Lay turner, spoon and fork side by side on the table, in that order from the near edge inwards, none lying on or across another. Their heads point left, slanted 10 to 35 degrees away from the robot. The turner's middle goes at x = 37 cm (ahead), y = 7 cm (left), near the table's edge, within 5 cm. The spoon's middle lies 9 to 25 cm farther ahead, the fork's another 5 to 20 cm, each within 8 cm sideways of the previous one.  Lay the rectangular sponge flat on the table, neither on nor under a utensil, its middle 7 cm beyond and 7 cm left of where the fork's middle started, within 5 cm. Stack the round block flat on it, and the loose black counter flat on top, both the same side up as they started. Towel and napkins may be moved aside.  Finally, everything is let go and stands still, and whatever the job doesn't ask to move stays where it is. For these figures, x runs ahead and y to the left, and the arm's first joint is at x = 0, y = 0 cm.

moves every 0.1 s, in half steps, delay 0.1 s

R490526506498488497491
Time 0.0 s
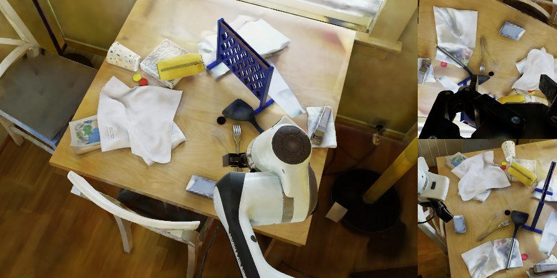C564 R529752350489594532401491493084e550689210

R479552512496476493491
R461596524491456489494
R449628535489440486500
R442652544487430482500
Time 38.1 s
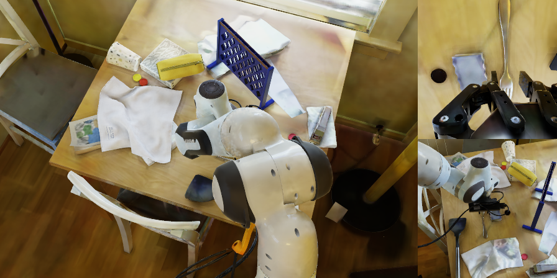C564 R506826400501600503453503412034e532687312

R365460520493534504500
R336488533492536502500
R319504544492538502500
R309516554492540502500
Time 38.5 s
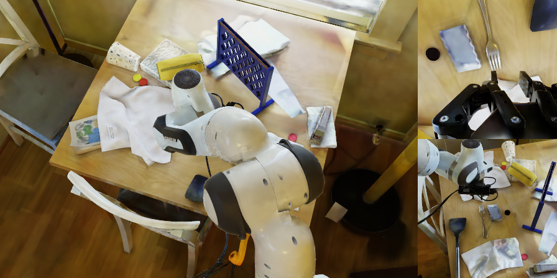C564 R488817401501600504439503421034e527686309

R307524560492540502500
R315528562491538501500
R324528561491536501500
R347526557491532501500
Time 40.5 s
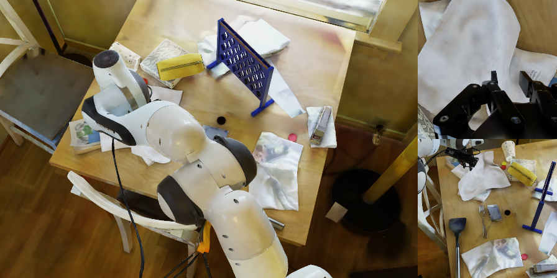C564 R437820415500600500415500448034e503714323

R503498498
R503498498
R502498496
R502498496
R502498496
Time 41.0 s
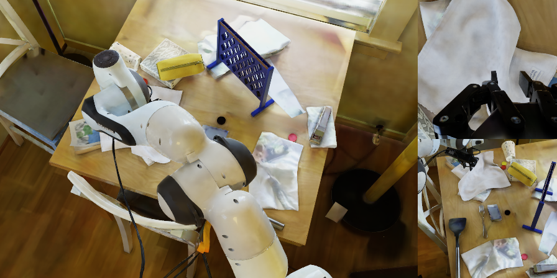C564 R437820415500600500415500447034e503714323

R502498496
R504522495500500500534
R504546495500500500534
R505566497500500500531
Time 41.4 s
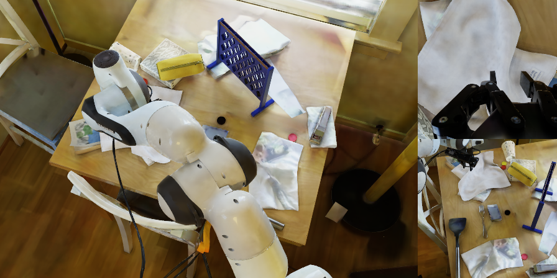C564 R437820415500600500415500447041e503714323

R501580502501500502523
R497574507504500502515
R495564510504500502506
R493546511
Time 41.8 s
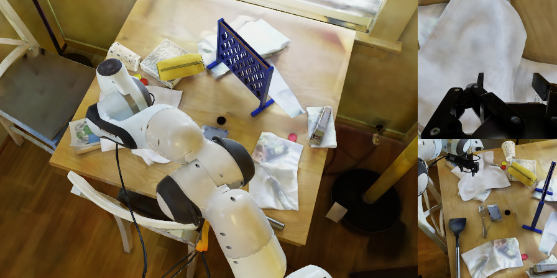C564 R439830413502600498415500447069e502717324

R491534512
R490520515505500504500
R489512516507500503500
R489508516507500503500
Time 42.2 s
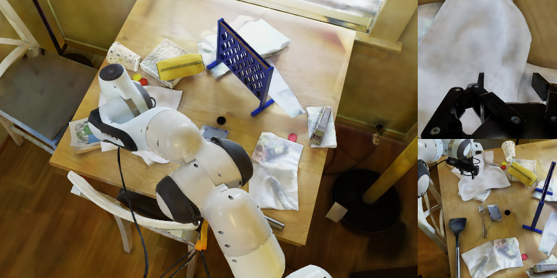C564 R439834413502600498415500447068e502719325

R490508515505500504500
R489508513
R489508513
R493508511
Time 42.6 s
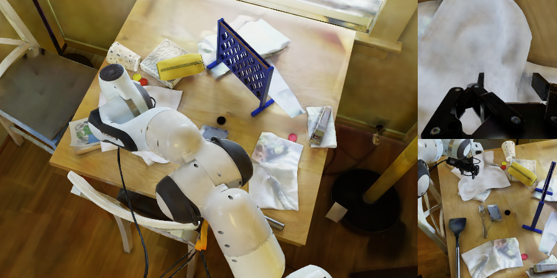C564 R439834413501600499415500447068e502720325

R493506509
R497504507
R498502504
hold
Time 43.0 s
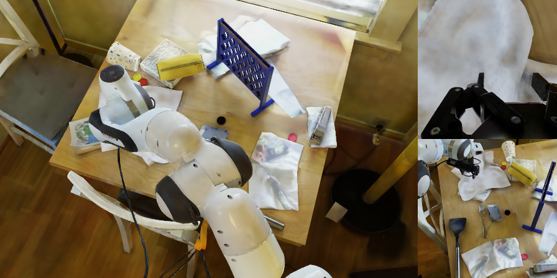C564 R438835414500600500415500447068e502721325

hold
R500498500500500500460
R502498499500500500460
R502500499500500500460
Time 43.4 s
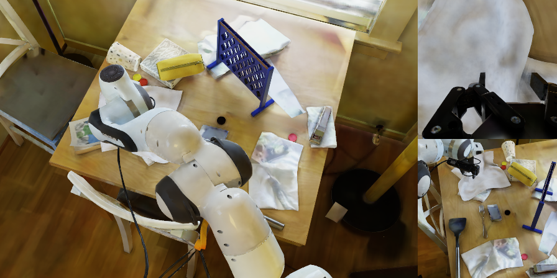C564 R438835415500600500415500447055e502721325

R502500499500500500460
R502500499500500500460
R502500499500500500462
R502500499500500500470
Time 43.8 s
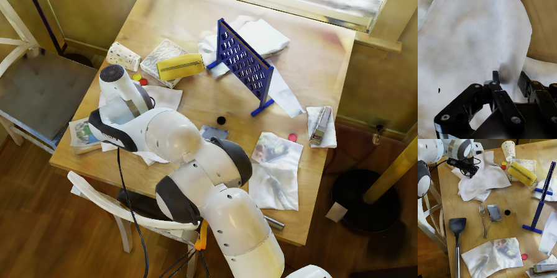C564 R438835415500600500415500447027e502721325

R501504495499500498476
R501504495499500498478
R501504495499500498478
R501504495499500498479
R501504495
R501504495
R501504495
R501504495
R501502495
R501502495
R501502495
R501502495
R500502496
R500502496
R500502496
R500502496
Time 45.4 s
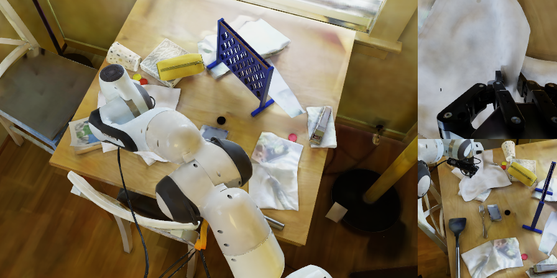C564 R438835415500600500415500447021e502720325

R500502496
R500502496
R500502496
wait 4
R499470498505500504490
R499438498511500507490
R497400499519500512490
R494364501526500517490
R481354500527498519490
R473358493526496517481
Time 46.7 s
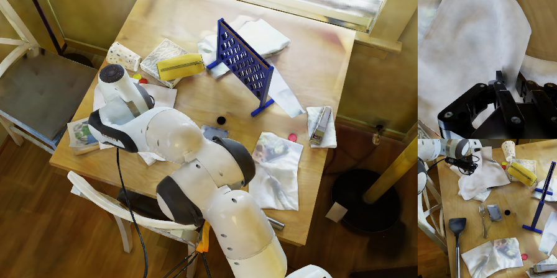C564 R436827415496600506416500446019e503714322

R448390487520490514482
R424420485515486510483
R400448485513482506490
R384464490510480505490
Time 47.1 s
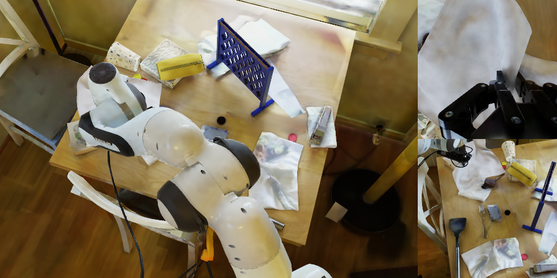C564 R427815410491599511419499442017e504706317

R392476502509482504490
R404486515508484502490
R434512530508490502490
R458532539507494503490
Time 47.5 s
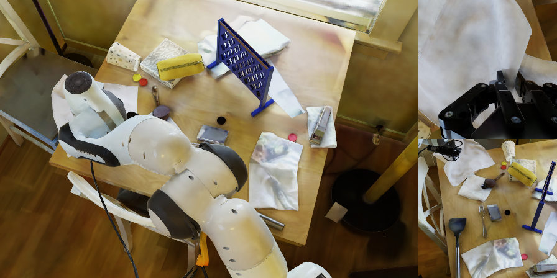C564 R411815403489599511425499434017e498710316

R476538542507498503490
R486534543508498505490
R487520545509500507490
R487508545511500507490
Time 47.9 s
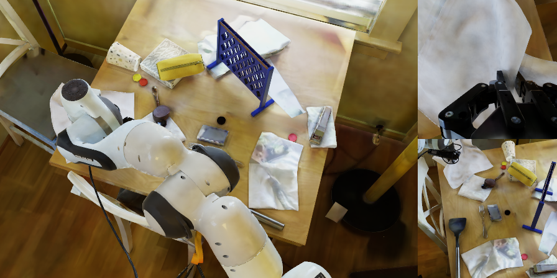C564 R409824402490599510426499433017e495716318

R489498544510500505490
R489498544510500505490
R488498542510500505490
R490498541509500507490
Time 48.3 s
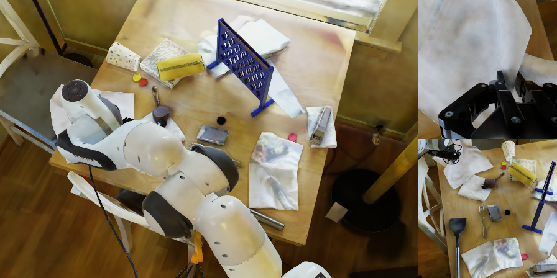C564 R409824403490599510426499433017e495716318

R490498541509500507490
R490498541509500507490
R490498541509500507490
R491498540509500507490
R491498540509500507490
R491498540509500507490
R491498540509500507490
R492498537509500507490
R495500526508498505490
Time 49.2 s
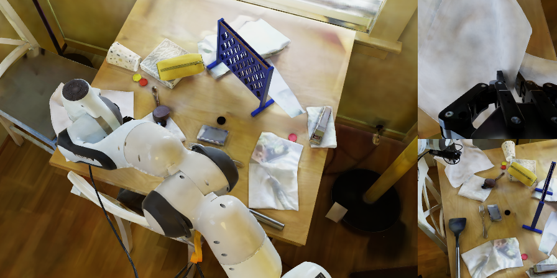C564 R408824405489599512425499433017e495718318

R496498516
R499498505
hold
R501496497
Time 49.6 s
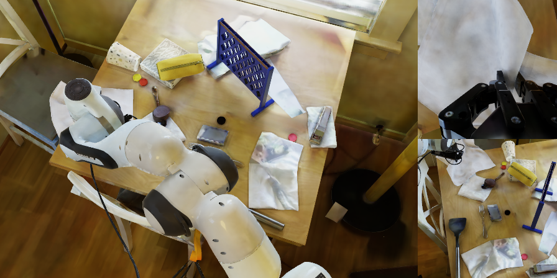C564 R408825408487598514426500433017e495719319

R502496496
R502496496
R502496496
R502496496
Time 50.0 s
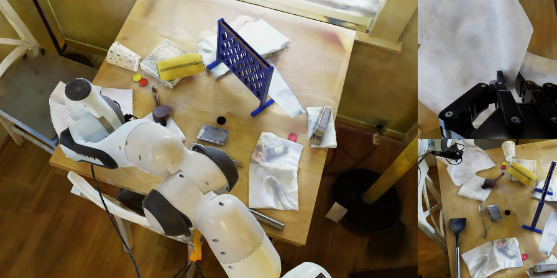C564 R408825408487598515426500432017e495719319

R502496496
R502496496
R502496496
R502496496499502498540
R502496496499502498540
R502496496499502498540
R501496495499502498540
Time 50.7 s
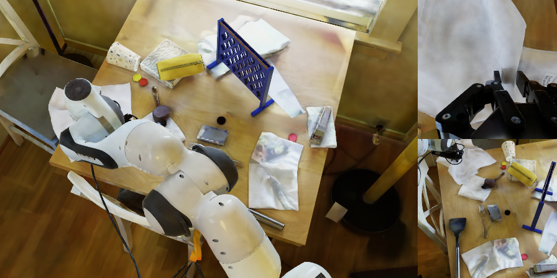C564 R408825409487598515426500432030e495719319

R501496495497502499540
R502496496497502499533
R502496496497502499525
R502496496497502499516
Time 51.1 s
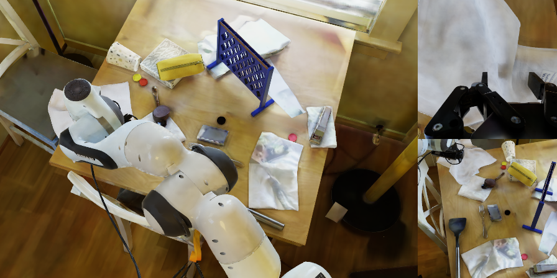C564 R408825408487598515426500432067e495719319

R502496496497502499508
R501494497
R500494500
R500494500
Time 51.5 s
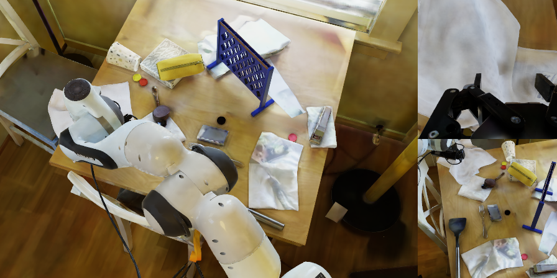C564 R408825408488598514426500433075e495719319

R498496501
hold
hold
hold
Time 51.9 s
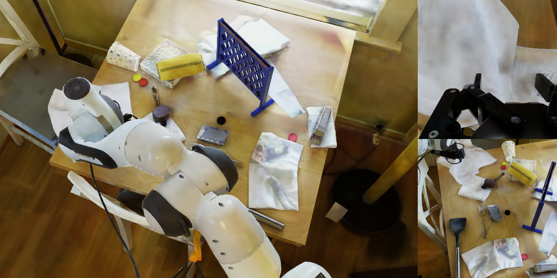C564 R408824408488598514426500433075e495718319

R500474500
R500444500
R507432503498512501500
R515430505498524501500
R544452518496538500500
R569476529495548499500
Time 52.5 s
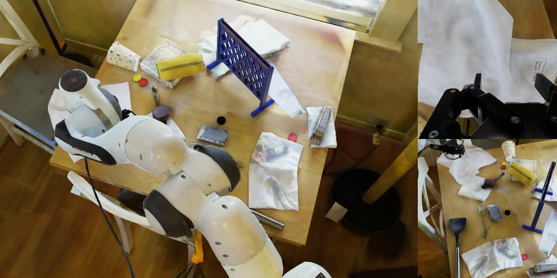C564 R409815409488598514421499438075e496715318

R606496544490564499500
R630506553488576500500
R644506558488584500500
R650504559488586500500
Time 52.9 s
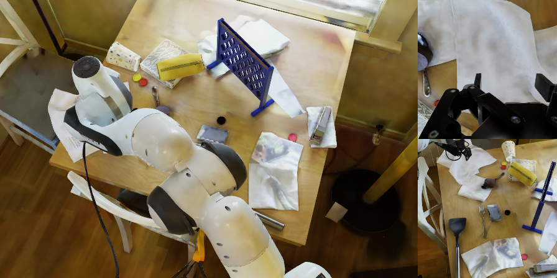C564 R426813418493599512404497473075e500713319

R648500556488588500500
R644500554487588501500
R635502550487586501500
R628506549487584501500
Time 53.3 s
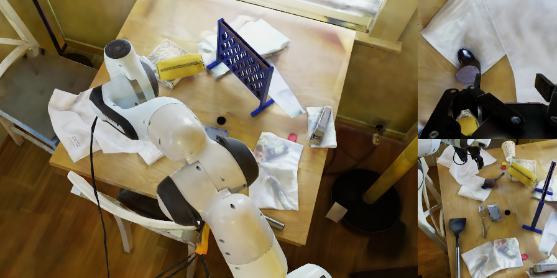C564 R446813427498600509401497513075e504712322

R600522543489578502500
R574538537491572501500
R540562527493564500500
R517580520493556500500
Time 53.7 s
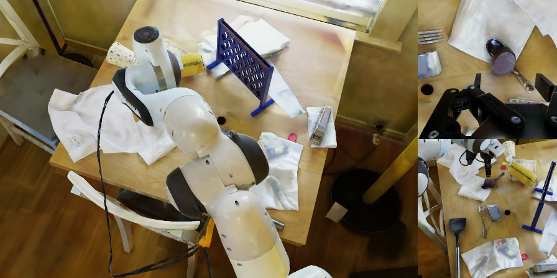C564 R463814433499600503414498551075e508713325

R499582514495544499500
R492574514497534499500
R492550514499520498500
R492530514502512499500
